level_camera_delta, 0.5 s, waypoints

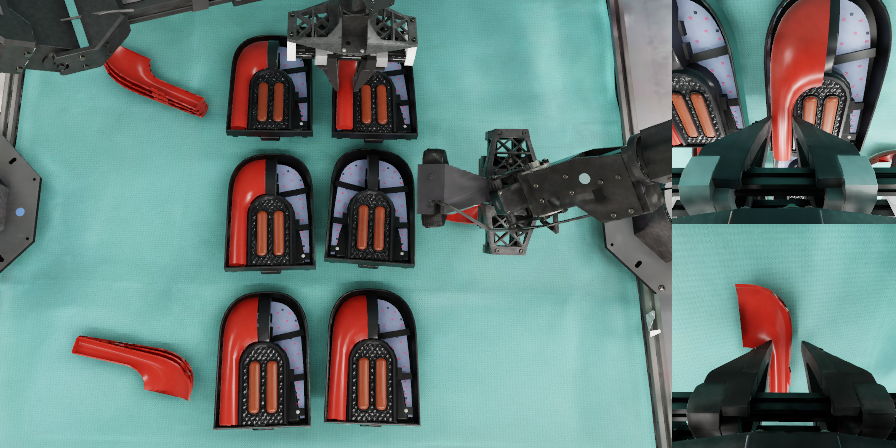R 217 772 223, 0 97 25, 1 -25 97, 26. L 22 712 359, -5 98 -18, 100 5 -1, 18. Camera 791, 1 97 23, 100 -1 0

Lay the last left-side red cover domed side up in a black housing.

R500500502500501500474 L498512497500500502511
